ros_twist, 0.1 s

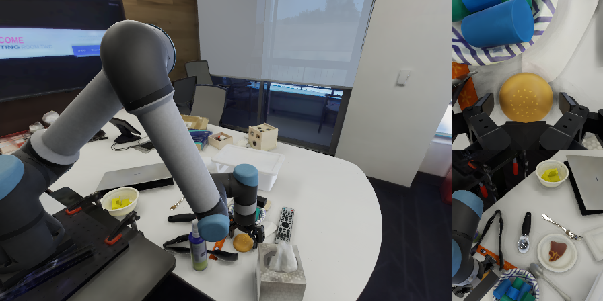R 429 -386 15, 0 0 -100, 0 -100 0, 85. Camera -66 -618 658, 76 46 -46, 51 -86 -1

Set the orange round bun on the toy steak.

twist: {linear: {x: 0.000, y: 0.000, z: 0.000}, angular: {x: 0.00, y: 0.00, z: 0.00}}
gripper: {position: 0.044}
